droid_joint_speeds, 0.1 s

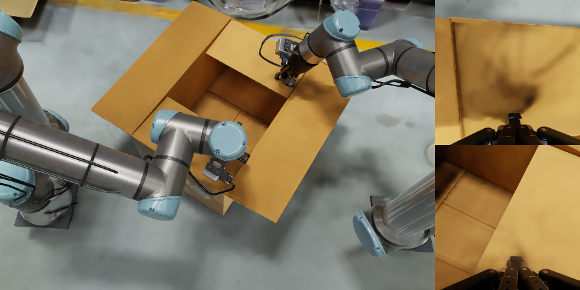R joints 114 -88 121 -141 -77 121, 399 -155 256, 18 33 -93, 98 -11 15, 0. L joints -9 -79 105 -112 -70 -72, 143 -3 259, 36 1 -93, 44 88 18, 0. Camera -255 -1 1157, 41 2 -91, 6 -100 0

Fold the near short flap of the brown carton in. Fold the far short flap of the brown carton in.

[0.00, 0.00, 0.00, 0.00, 0.00, 0.00, 1.00, 0.00, 0.00, 0.00, 0.00, 0.00, 0.00, 1.00]
